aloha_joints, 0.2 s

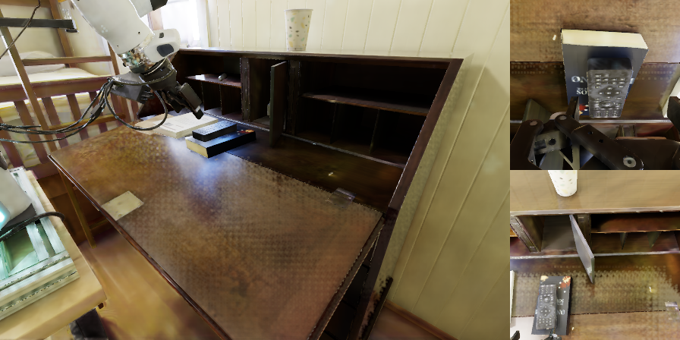R joints 7 -7 -10 -153 116 177 -120, 442 -83 101, 56 4 -83, -5 100 1, 88. Camera 71 -670 285, 64 60 -47, 68 -73 -1
[0.124, -0.125, -0.174, -2.675, 2.019, 3.090, -2.099, 1.00]

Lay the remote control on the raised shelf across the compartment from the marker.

[0.130, -0.105, -0.170, -2.655, 2.020, 3.126, -2.080, 0.99]
